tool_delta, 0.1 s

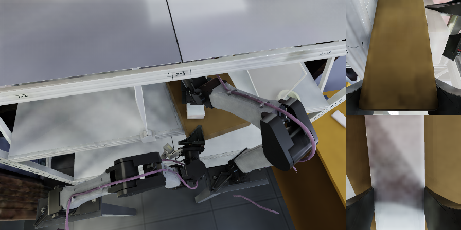R 89 719 436, 1 78 62, 100 -1 -1, 63. L 101 777 312, -8 1 100, 0 -100 1, 59. Camera 808, 0 90 44, 100 0 0

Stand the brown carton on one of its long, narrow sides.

R495512483502514499459 L500500500500500500459
